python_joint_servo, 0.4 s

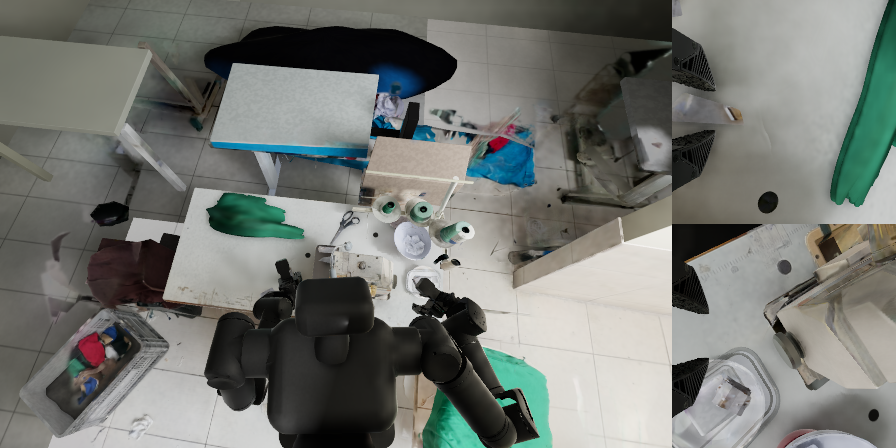R joints 54 -35 -15 -134 13 41 48, 171 -331 136, 22 27 -94, 77 -64 0, 42. L joints 22 7 -12 -105 36 38 40, 300 190 14, 47 15 -87, 30 -95 0, 38. Camera 16 -14 1451, 34 0 -94, -2 -100 -1
right.servo_j([0.937, -0.611, -0.267, -2.340, 0.236, 0.713, 0.843])
right.gripper.move(0.042)
left.servo_j([0.376, 0.125, -0.206, -1.829, 0.624, 0.660, 0.704])
left.gripper.move(0.038)

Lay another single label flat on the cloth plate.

right.gripper.move(0.043)
left.servo_j([0.362, 0.161, -0.240, -1.807, 0.665, 0.623, 0.730])
left.gripper.move(0.012)
